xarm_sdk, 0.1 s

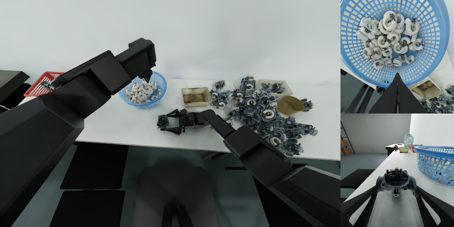R 472 42 35, -2 99 -11, 100 2 1, 80. L 669 149 147, 0 -1 -100, 73 -68 0, 0. Base. Camera 217 26 557, 51 0 -86, -1 -100 0
right.set_servo_cartesian([472.2, 41.8, 35.4, 177.3, -83.8, 93.9])
right.set_gripper_position(678)
left.set_servo_cartesian([668.8, 149.4, 146.9, 179.8, 0.4, 47.3])
left.set_gripper_position(0)
base.move(0.0, 0.0, 0.0)

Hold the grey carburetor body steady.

right.set_servo_cartesian([472.0, 41.8, 35.4, 177.6, -83.8, 93.6])
right.set_gripper_position(624)
left.set_servo_cartesian([683.7, 157.5, 141.5, 177.0, -1.2, 44.5])
left.set_gripper_position(168)
